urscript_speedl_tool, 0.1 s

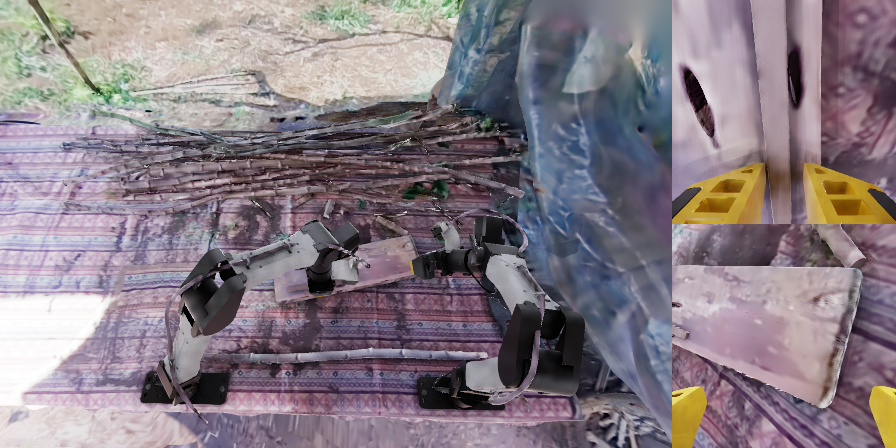R 251 869 402, -59 73 35, 79 41 46, 93. L -28 921 352, -1 100 -1, 14 -1 -99, 20. Camera 957, 1 86 51, 100 -1 0

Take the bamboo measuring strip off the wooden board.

speedl(in_tool([0.000, 0.000, 0.000, 0.00, 0.00, 0.00]), a=5) # right
rq_move(0) # right
speedl(in_tool([-0.005, -0.003, -0.021, 0.00, 0.00, 0.00]), a=5) # left
rq_move(229) # left
